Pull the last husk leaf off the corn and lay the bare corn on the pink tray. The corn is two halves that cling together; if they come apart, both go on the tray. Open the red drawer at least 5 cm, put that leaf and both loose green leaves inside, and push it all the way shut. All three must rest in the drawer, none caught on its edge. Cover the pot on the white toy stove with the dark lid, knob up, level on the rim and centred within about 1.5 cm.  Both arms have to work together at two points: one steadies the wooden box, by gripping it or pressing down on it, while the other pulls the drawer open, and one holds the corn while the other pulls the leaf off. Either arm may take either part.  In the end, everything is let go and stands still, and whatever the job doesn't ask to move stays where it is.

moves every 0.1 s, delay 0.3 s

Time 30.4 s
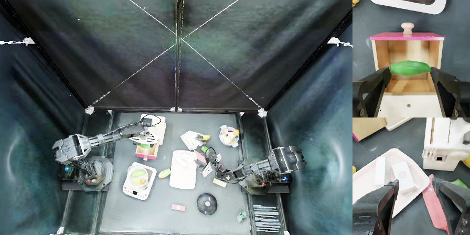C564 R535790328436551557570508571049 L458782340499600498401500516058

R524512515500501495500 L503496499
R525513517500502495500 L502496499
R523512516500503496500 L501496500
R518511512500502496500 L500498500
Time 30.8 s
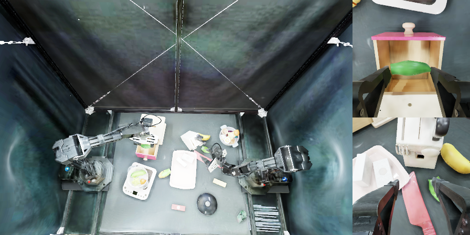C564 R544792335437552558570505571049 L459781340500600499401500516058

R513509508499501497500
R509512505499501496500
R507514503499500495500
R506516502499499494500
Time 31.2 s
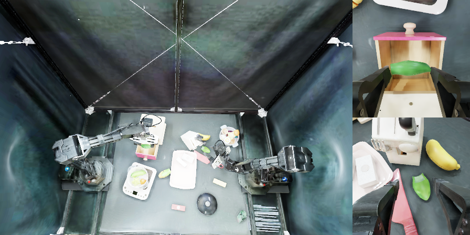C564 R550793339439554559571504571049 L459781340500600499401500516058

R506517502498499494500
R507517502498500494500
R507517502499500494500
R506514501499500495500
